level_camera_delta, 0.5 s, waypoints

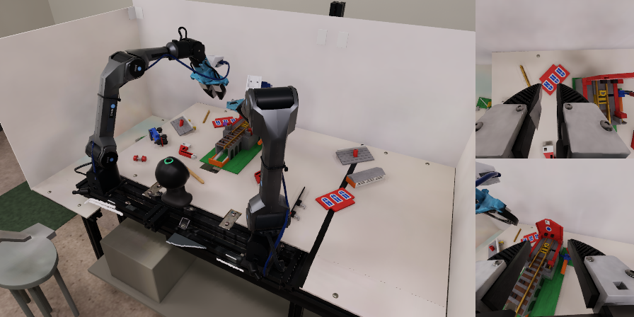R 55 515 1062, 9 38 92, 99 5 -12, 69. L -83 557 1246, 30 88 38, 84 -6 -54, 25. Camera 840, 0 57 82, 100 0 0

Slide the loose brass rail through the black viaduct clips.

R503500499500501500501 L437578524492454510499
